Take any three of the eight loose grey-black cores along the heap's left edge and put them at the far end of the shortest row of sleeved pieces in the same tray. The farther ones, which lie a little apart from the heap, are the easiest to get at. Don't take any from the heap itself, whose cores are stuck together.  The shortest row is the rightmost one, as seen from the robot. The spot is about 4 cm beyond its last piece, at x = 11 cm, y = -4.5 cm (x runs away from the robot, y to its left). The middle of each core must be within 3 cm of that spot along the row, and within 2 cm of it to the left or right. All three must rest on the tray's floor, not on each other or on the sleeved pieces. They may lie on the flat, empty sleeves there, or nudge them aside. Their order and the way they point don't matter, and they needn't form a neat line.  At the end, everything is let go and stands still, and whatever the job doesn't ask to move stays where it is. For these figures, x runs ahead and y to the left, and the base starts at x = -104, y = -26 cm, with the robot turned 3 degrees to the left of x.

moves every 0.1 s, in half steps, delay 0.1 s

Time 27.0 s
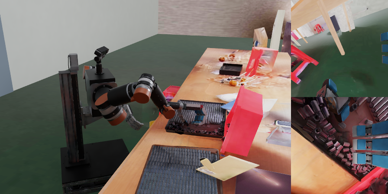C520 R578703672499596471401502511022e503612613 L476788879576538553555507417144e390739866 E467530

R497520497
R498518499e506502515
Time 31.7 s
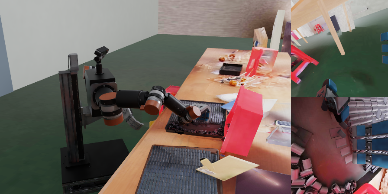C520 R590705690508599506407510464021e518630617 L476788879576538553555507417144e390739866 E467530

R500482500
R478474494500508500500
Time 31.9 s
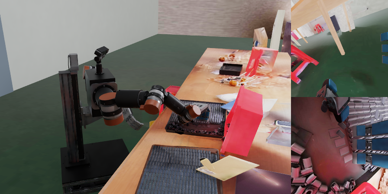C520 R590703690508599506407510464021e517628616 L476788879576538553555507417144e390739866 E467530

R455466485500518500500
R445456482502520499500
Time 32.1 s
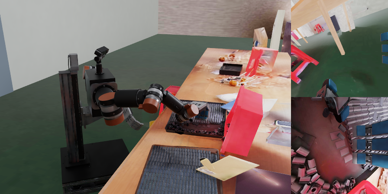C520 R585699689509599505405510470021e513624612 L476788879576538553555507417144e390739866 E467530

R439454481502518501500
R462472490502510501500
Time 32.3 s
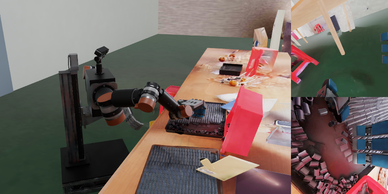C520 R579695687509599504403510477021e508620606 L476788879576538553555507417144e390739866 E467530

R494490500
hold
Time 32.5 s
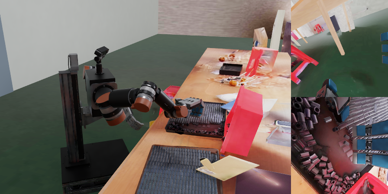C520 R577694686509599505403510478021e506619604 L477788879576538553555507417144e390739866 E467530

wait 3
R508510498
R516518498
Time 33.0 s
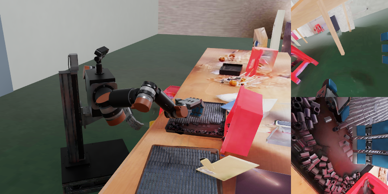C520 R578694686509599505403510478021e506620605 L477788879576538553555507417144e390739866 E467530

R516522500
R512516499
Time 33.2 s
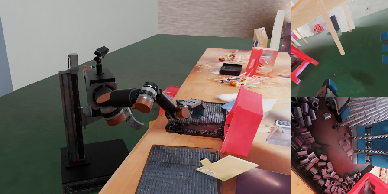C520 R580697685509599505403510478021e508621606 L477788879576538553555507417144e390739866 E467530

R508518498
R506524500
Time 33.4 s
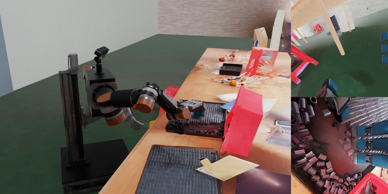C520 R581698685509599505403510478021e509622606 L477788879576538553555507417144e390739866 E467530

R506528500
R506526500
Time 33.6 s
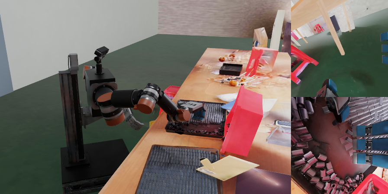C520 R582701685509599505403510478021e511624607 L477788879576538553555507417144e390739866 E467530

R502520499
R500514500
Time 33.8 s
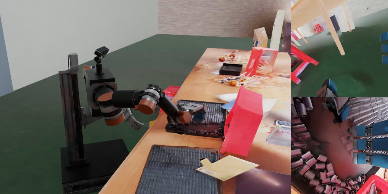C520 R582704685509599505403510478021e512625608 L477788879576538553555507417144e390739866 E467530

R500510500
R500508500
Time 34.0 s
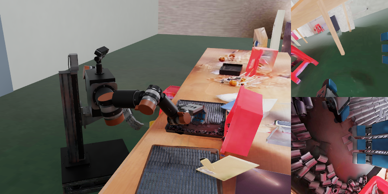C520 R582705685509599505403510478021e513626608 L477788879576538553555507417144e390739866 E467530

R508506500
R517502502
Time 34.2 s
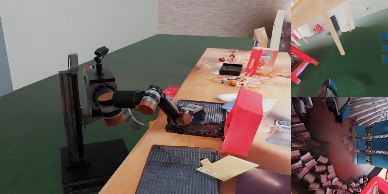C520 R583705686509599506403510478021e513627609 L477788879576538553555507417144e390739866 E467530

R519502503
R518502505
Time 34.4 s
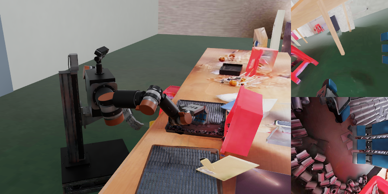C520 R585705686509599506403510478021e514627610 L477788879576538553555507417144e390739866 E467530

R517500508
R517500508
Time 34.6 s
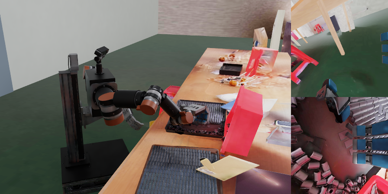C520 R587705687509599505403510478021e515628611 L477788879576538553555507417144e390739866 E467530

R515502510
R516502512
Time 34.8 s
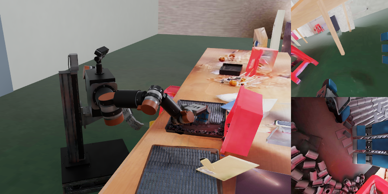C520 R589705688509599505403510478021e516628613 L477788879576538553555507417144e390739866 E467530

R508496506
R501492502
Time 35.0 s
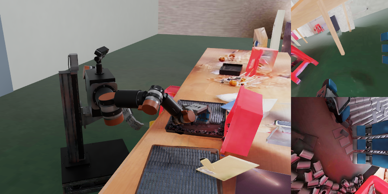C520 R590705689509599505403510478021e516628614 L477788879576538553555507417144e390739866 E467530

R500482500
R500476500
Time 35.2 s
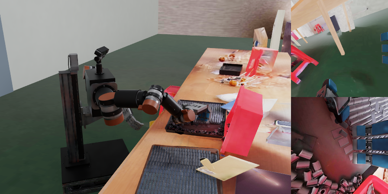C520 R590703689509599505403510478021e515627614 L477788879576538553555507417144e390739866 E467530

R502462499499502502513
R502452499498502507513
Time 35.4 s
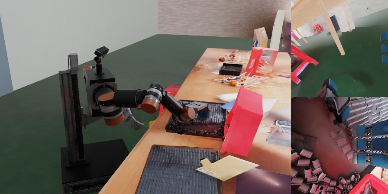C520 R590699689508600505403508479028e514624613 L477788879576538553555507417144e390739866 E467530

R490438494498500507540
R480428487499500504536
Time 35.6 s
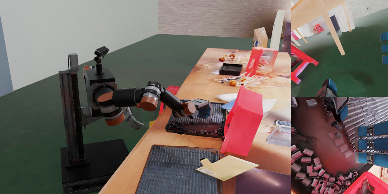C520 R589693688504600504402505479053e510619613 L476788879576538553555507417144e390739866 E467530

R470426481499500504540
R465426478498500507539
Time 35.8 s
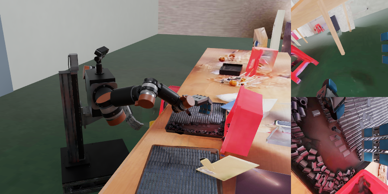C520 R585686687501600504402502479082e505614611 L476788879576538553555507417144e390739866 E467530

R469438479497500505540
R472448483497500505540
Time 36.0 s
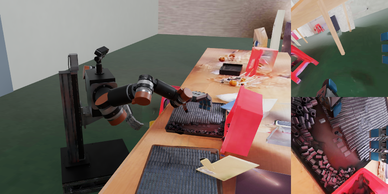C520 R582679684499600503402499479114e500609609 L476788879576538553555507417144e390739866 E467530

R487472491499500502525
R499492498499500498509
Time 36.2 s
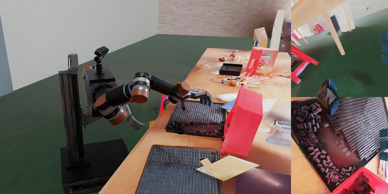C520 R580675683498600502402498479138e497607608 L476788879576538553555507417144e390739866 E467530

hold
hold
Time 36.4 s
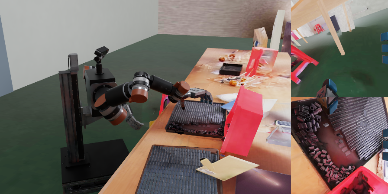C520 R580675683498600502402498479139e496607608 L477788879576538553555507417144e390739866 E467530

hold
hold
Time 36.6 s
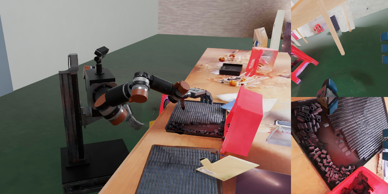C520 R580675683498600502402498479139e496607608 L477788879576538553555507417144e390739866 E467530

hold
hold
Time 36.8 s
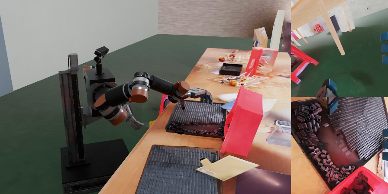C520 R580675683498600502402498479139e496607608 L477788879576538553555507417144e390739866 E467530

hold
hold
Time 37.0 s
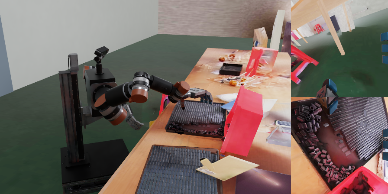C520 R580675683498600502402498479139e496607608 L477788879576538553555507417144e390739866 E467530

hold
hold
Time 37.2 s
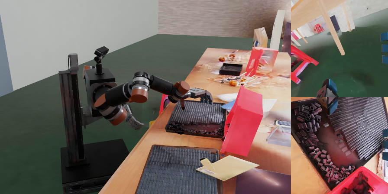C520 R580675683498600502402498479139e496607608 L477788879576538553555507417144e390739866 E467530

hold
hold
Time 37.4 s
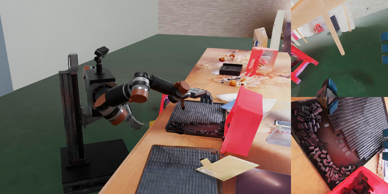C520 R580675683498600502402498479139e496607608 L477788879576538553555507417144e390739866 E467530

hold
hold
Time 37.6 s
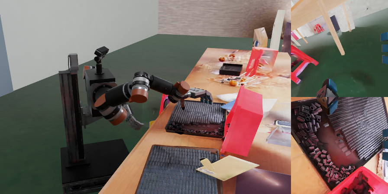C520 R580675683498600502402498479139e496607608 L477788879576538553555507417144e390739866 E467530

done
